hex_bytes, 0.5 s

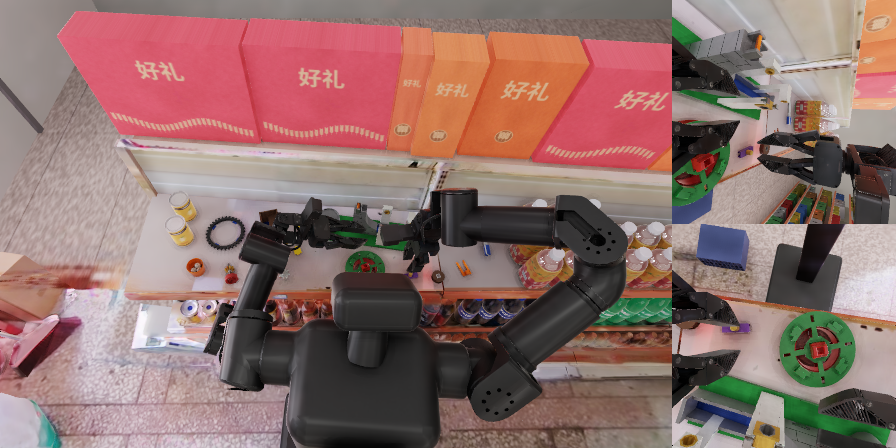R 225 1023 500, -9 100 1, -16 -2 99, 31. L 86 999 578, 93 34 9, 10 0 -100, 32. Camera 1088, 1 85 53, 100 -1 0

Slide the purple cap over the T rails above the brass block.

79179D86881F7737B4B0F800800800800800800B23
